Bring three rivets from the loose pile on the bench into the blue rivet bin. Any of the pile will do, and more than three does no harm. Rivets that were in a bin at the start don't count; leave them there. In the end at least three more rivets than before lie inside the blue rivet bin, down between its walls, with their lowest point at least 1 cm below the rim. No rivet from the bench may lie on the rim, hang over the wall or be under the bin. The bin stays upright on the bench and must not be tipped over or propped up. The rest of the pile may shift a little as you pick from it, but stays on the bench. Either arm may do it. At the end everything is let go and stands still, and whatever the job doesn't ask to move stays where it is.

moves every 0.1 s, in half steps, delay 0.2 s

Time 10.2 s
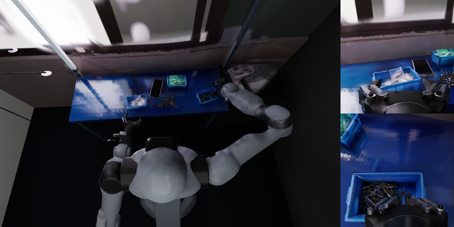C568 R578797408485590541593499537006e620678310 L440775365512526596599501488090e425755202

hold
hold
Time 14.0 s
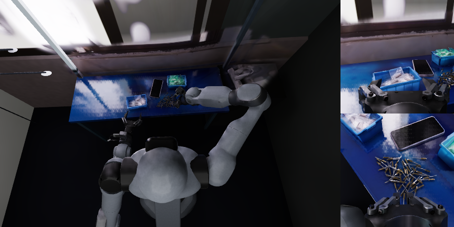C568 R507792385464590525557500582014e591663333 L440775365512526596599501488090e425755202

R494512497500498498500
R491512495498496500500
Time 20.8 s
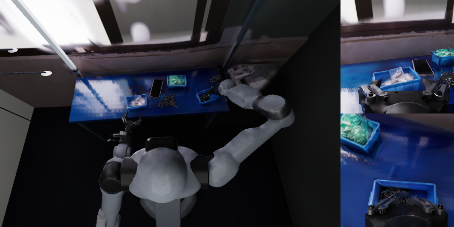C568 R570789407481590540590500543003e610662316 L440775365512526596599501488090e425755202

R517518506
R513514506500504500499
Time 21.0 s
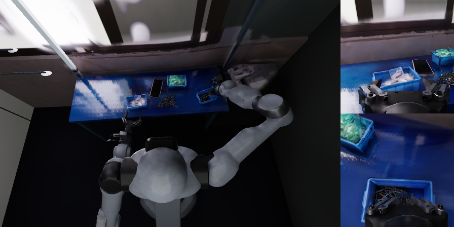C568 R572791408482590540591500541003e610662317 L440775365512526596599501488090e425755202

R513512506
R511512506500504500499
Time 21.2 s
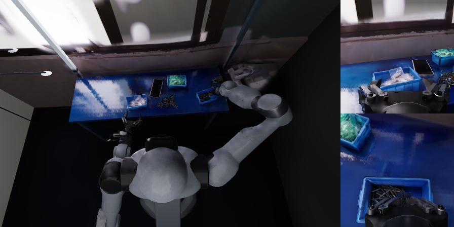C568 R573793408483590540592500540003e609663317 L440775365512526596599501488090e425755202

R511512506
R509510505502504500499
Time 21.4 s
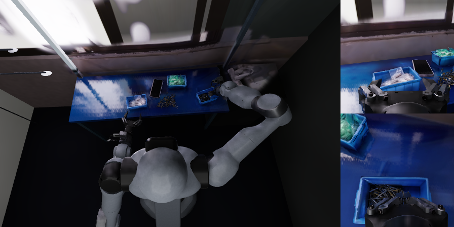C568 R575794409483590540592500539003e609664318 L440775365512526596599501488090e425755202

R505506505
hold
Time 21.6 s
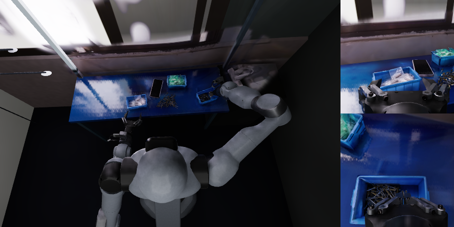C568 R576796409484590541593500537003e609665318 L440775365512526596599501488090e425755202

hold
hold
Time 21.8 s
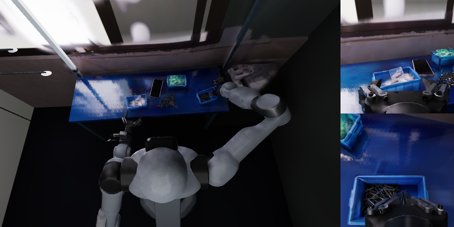C568 R576796409484590541593499537003e609665318 L440775365512526596599501488090e425755202

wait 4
R500500502500500500514
R500500500500500500512
R500500500500500500509
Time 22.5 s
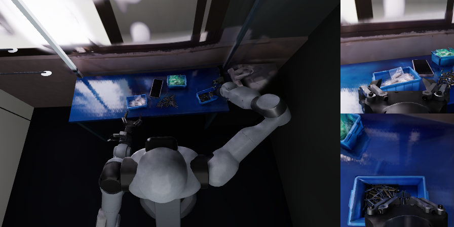C568 R576796410484590541593499537004e610665318 L440775365512526596599501488090e425755202

hold
hold
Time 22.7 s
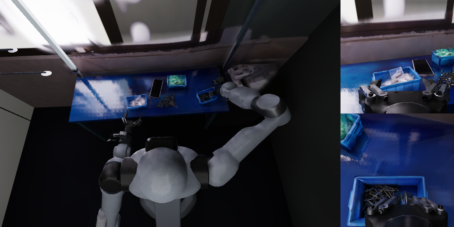C568 R576796410484590541593499537012e610665318 L440775365512526596599501488090e425755202

hold
hold
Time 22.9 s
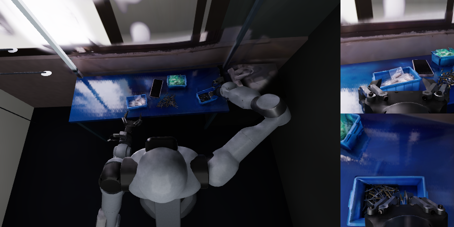C568 R576796410484590541593499537013e610665318 L440775365512526596599501488090e425755202

R486478496
R473456490
R451450487
R440458481500502500500
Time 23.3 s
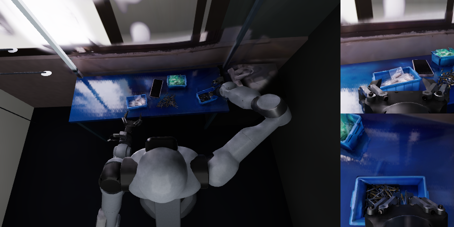C568 R575794409485590541593499536013e610664318 L440775365512526596599501488090e425755202

R435464477
R428474478
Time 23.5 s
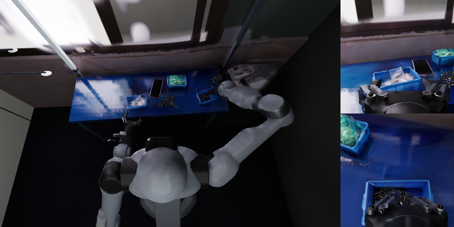C568 R571789408485590542594499535013e610661316 L440775365512526596599501488090e425755202

R428486478
R427494476500500502500
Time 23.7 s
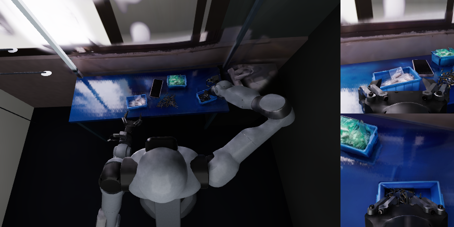C568 R564786406486590542594499534013e609659316 L440775365512526596599501488090e425755202

R427494476
R427498476
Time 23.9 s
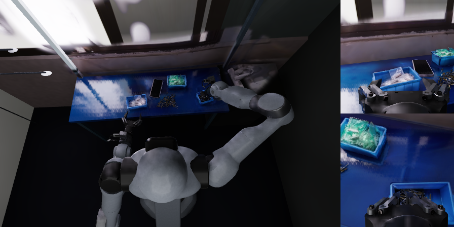C568 R557785403486590542594499534013e607658317 L440775365512526596599501488090e425755202

R427502474498500500500
R427502474
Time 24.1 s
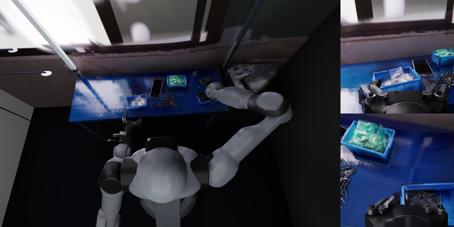C568 R550784402485589542594500533013e606657318 L440775365512526596599501488090e425755202

R425500473e481510524
R429502474500500500500e483514522
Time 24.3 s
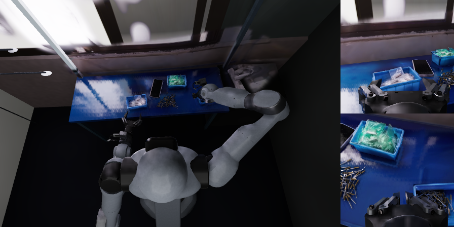C568 R544784399486590542595500532013e603657321 L440775365512526596599501488090e425755202

R427506474
R425508473
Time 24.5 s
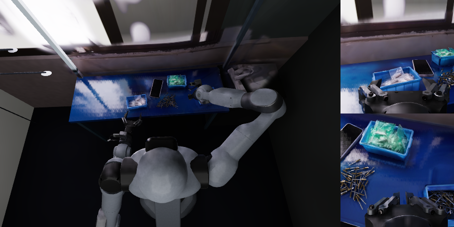C568 R537784397486590542595499532013e601657323 L440775365512526596599501488090e425755202

R427508474500500500500
R431516474
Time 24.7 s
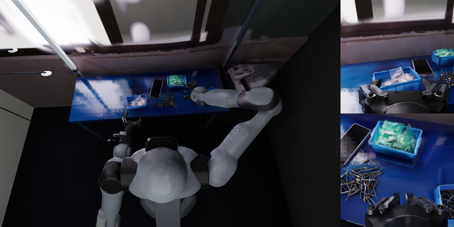C568 R529785395486590542595500531013e598658326 L440775365512526596599501488090e425755202

R431522474e469530536
R433526472498500500500e471538534
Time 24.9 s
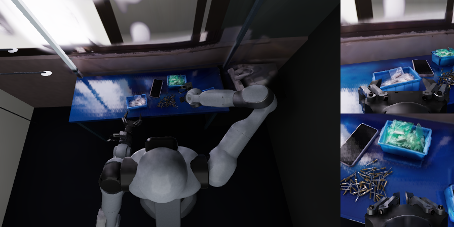C568 R522786393487589543595499531013e594659329 L440775365512526596599501488090e425755202

R435530475
R442530480
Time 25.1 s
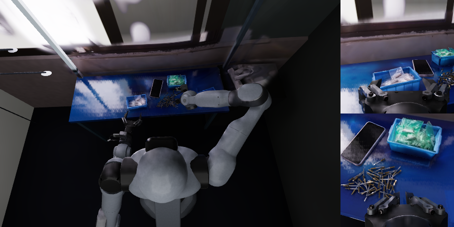C568 R518787391487589543595499531013e591661332 L440775365512526596599501488090e425755202

R456530484500502500500
R465524489
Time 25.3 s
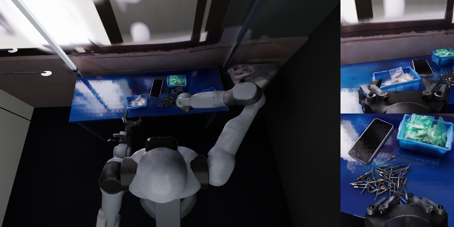C568 R510791388487590542595500530013e587665336 L440775365512526596599501488090e425755202

R475516490e492528513
R490516499e503528507
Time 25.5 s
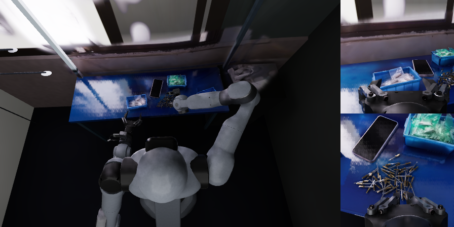C568 R505794386487590542596500529013e583667339 L440775365512526596599501488090e425755202

R498520502
R502520502
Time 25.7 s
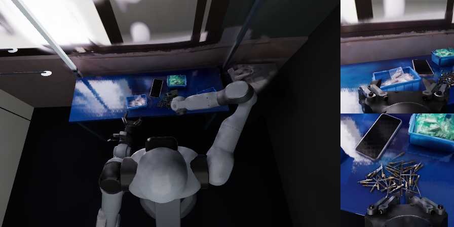C568 R503795386487590542596500529013e582670340 L440775365512526596599501488090e425755202

R500518502
R500518500
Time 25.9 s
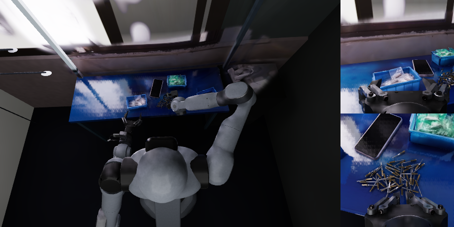C568 R503797386487590542596500529013e582672340 L440775365512526596599501488090e425755202

R502518500
R502518500
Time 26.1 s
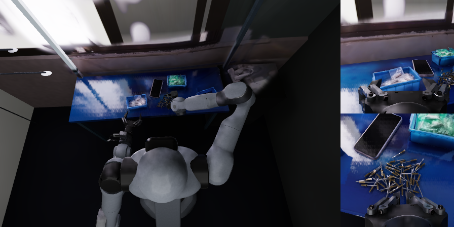C568 R503799386487590542596500529013e582673341 L440775365512526596599501488090e425755202

R502514500
R500508500
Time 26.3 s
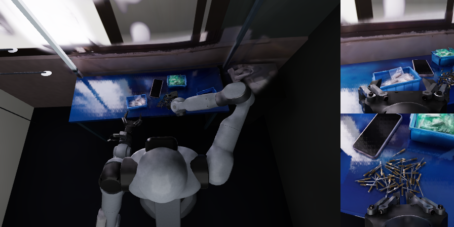C568 R503800386487590542596500529013e581674341 L440775365512526596599501488090e425755202

hold
hold
